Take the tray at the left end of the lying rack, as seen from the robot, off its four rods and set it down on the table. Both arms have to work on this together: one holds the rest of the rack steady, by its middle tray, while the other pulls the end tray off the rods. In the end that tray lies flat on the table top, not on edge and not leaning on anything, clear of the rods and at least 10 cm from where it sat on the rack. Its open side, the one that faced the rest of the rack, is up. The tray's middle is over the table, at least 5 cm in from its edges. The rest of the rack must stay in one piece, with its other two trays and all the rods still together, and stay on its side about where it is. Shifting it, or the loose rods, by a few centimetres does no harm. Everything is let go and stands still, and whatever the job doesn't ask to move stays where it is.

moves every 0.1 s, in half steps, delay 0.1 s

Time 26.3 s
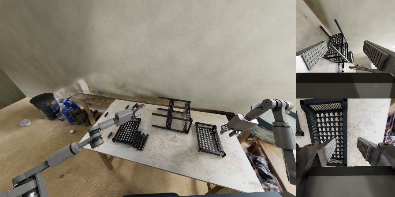C536 R635660358493598518596511476049e644619284 L490621384572518567533406491078e377623280 E500536

hold
hold
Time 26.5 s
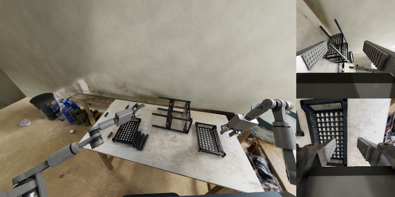C536 R635660358493598518596512476049e644619284 L490621384572518567533406491078e377623280 E500536

hold
hold
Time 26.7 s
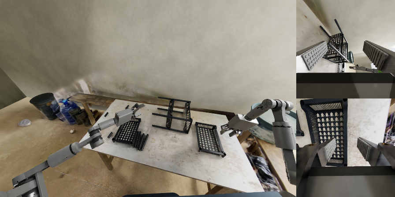C536 R635660358493598518596512476049e644619284 L490621384572518567533406491078e377623280 E500536

hold
hold
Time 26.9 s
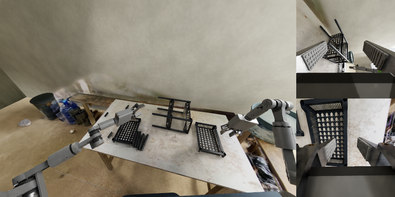C536 R635660358493598518596512476049e644619284 L490621384572518567533406491078e377623280 E500536

hold
hold
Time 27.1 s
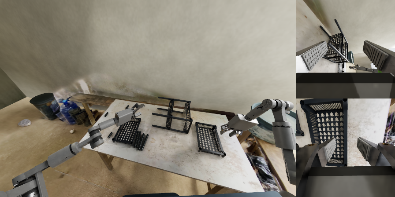C536 R635660358493598518596512476049e644619284 L490621384572518567533406491078e377623280 E500536

hold
hold
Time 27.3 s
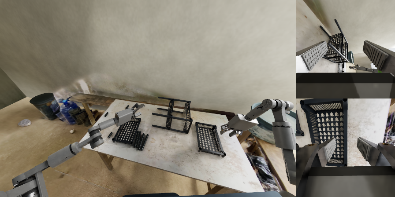C536 R635660358493598518596512476049e644619284 L490621384572518567533406491078e377623280 E500536

done
